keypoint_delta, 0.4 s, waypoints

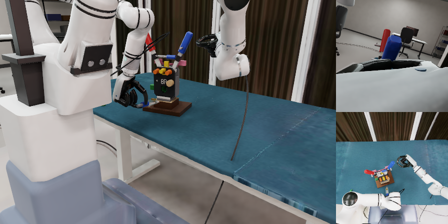R 105 92 995, -87 -14 48, 50 -27 82, 0, tips -6 103 108, -25 105 143, -24 69 86, -40 74 73, -55 78 62. L -89 309 900, 68 73 10, -71 62 34, 19, tips -13 96 117, 3 116 149, 10 72 83, 28 75 80, 45 79 71. Camera 377, 0 35 94, 100 0 0

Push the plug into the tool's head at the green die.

R500500500500500500500500499t500500500 L527483493508482532482506550t500500500i500500500
